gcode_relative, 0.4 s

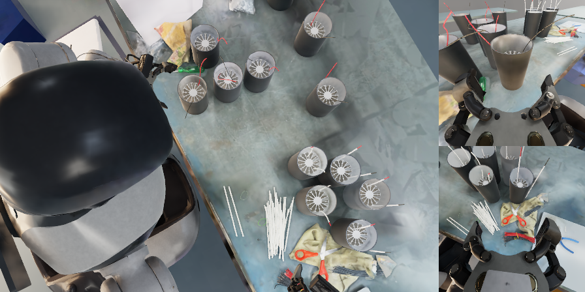R 358 -445 225, 74 30 -60, 40 -92 3, 121. L 238 238 111, 78 -61 -15, -61 -79 0, 121. Camera 205 -158 1266, 7 14 -99, 90 -44 0

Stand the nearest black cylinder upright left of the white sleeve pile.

T2 G91 G1 X31.2 Y-24.0 Z-13.5 A0.0 B0.0 C0.0 S120.6
